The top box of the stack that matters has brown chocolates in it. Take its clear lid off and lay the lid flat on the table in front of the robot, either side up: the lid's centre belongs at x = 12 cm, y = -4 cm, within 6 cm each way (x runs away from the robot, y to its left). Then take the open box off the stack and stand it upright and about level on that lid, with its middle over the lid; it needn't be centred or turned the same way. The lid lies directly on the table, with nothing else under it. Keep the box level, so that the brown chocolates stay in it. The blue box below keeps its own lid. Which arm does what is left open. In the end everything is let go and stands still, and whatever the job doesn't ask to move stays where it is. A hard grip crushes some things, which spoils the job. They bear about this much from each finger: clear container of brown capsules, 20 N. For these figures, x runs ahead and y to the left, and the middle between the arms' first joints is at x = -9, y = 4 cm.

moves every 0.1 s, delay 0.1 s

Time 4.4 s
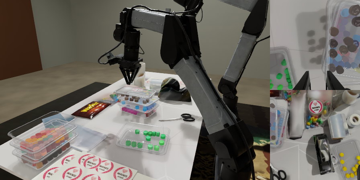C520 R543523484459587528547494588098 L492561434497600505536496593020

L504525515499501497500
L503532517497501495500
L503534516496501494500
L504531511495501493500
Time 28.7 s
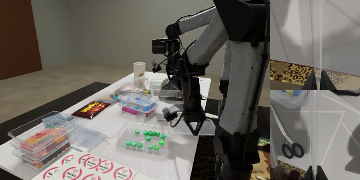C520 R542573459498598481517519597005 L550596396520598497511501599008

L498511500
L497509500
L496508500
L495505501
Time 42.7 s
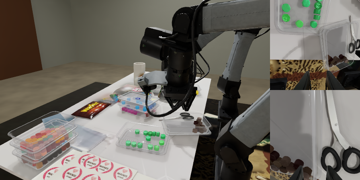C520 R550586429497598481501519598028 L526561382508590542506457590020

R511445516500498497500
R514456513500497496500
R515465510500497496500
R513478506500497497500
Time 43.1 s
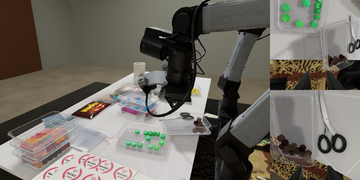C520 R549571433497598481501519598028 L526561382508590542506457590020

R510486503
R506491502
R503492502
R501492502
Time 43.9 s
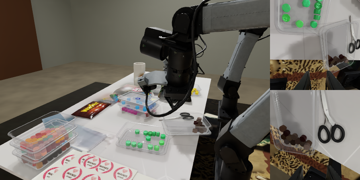C520 R552567434499598481499519598028 L526561382508590542506457590020

hold
hold
hold
hold
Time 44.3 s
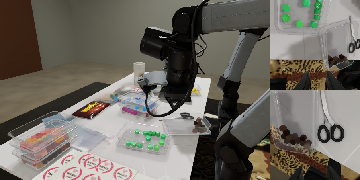C520 R552566434499598481499519598028 L526561382508590542506457590020

hold
hold
hold
hold
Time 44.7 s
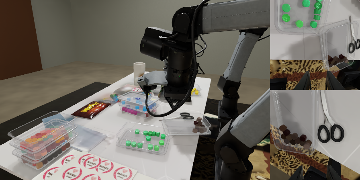C520 R552566434499598481499519598028 L526561382508590542506457590020

hold
hold
hold
hold
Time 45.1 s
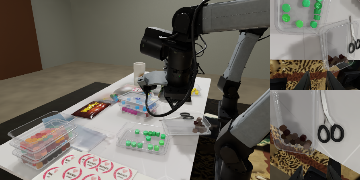C520 R552566434499598481499519598028 L526561382508590542506457590020

hold
hold
hold
hold
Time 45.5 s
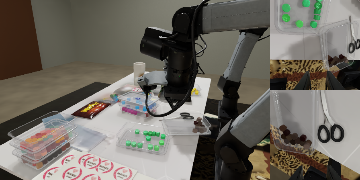C520 R552566434499598481499519598028 L526561382508590542506457590020

done
